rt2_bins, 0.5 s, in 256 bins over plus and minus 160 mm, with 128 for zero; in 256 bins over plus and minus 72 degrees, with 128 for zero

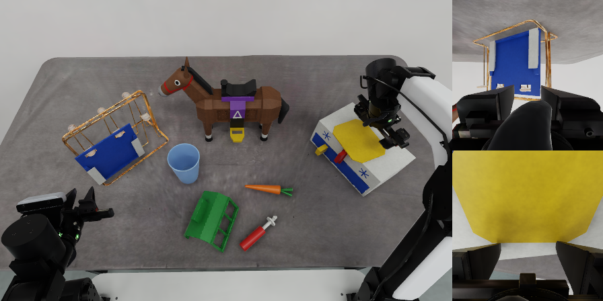R 403 -406 113, 15 -41 -90, 94 35 0, 69. L 228 328 140, 91 11 -40, -12 99 0, 35. Camera -5 8 695, 52 -1 -85, -1 -100 0

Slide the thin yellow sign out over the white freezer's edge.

0 121 136 129 128 127 121 55 128 128 128 128 128 128 157
